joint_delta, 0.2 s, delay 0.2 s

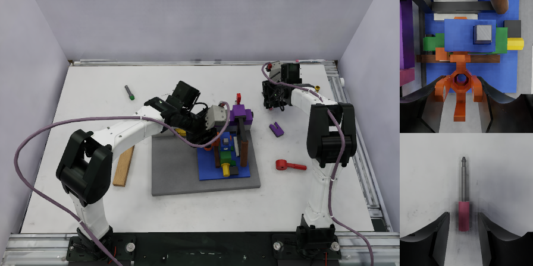R joints 3 125 88 -14 -9 -10, 530 -265 32, 62 18 -76, 26 -97 -1, 36. L joints -37 106 81 -32 33 40, 312 -19 125, 5 -72 -69, -100 -6 -1, 40. Camera -168 9 954, 52 0 -86, -1 -100 0

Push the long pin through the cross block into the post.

R502520505517503503501 L500500500500500500460
